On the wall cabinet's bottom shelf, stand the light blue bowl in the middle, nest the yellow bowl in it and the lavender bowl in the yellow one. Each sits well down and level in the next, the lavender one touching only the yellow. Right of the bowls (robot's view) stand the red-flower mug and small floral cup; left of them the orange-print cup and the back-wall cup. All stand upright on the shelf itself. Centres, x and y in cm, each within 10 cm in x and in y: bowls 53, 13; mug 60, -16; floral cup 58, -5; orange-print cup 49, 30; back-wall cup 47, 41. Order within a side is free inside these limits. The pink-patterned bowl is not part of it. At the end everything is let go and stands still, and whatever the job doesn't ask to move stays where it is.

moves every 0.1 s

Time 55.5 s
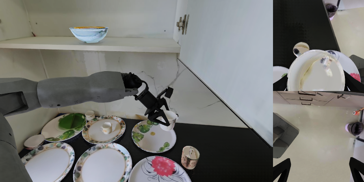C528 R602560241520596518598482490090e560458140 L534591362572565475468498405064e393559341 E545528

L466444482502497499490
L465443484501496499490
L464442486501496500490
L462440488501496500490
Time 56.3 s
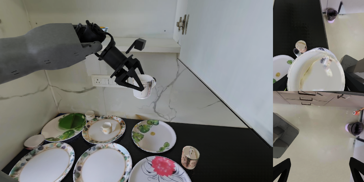C528 R602560241520596518598482490090e560458140 L506545352574565482477500403064e372536316 E545528

L465435511501495499490e489472473
L467439520500495500490
L470444526499496500490
L477446536500497500490e509472500
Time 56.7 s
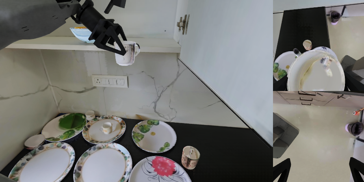C528 R602560241520596518598482490090e560458140 L493519360575565487482501402064e370527311 E545528

L480448541499497500490e514463502
L483453555499497501490e522458510
L483451571499496501490e530453517
L488458588500496500490e539454526
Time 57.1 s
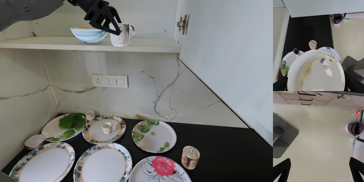C528 R602560241520596518598482490090e560458140 L489508371576565489485501401064e374519313 E545528

L492467602499496500490e549453535
L498483611499496500490e554459542
L501496620499497500490e560464549
L503510614e556473549
